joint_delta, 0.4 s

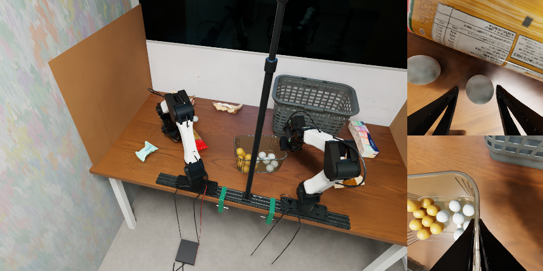R joints 20 70 41 -29 -5 6, 279 -135 122, 46 26 -85, 28 -95 -13, 7. L joints 40 115 71 -41 13 66, 304 466 27, 22 -9 -97, -42 -91 -1, 60. Camera -691 41 1022, 71 18 -68, 25 -97 0

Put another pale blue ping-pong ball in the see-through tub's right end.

R500502495507507504493 L495502493509499491494
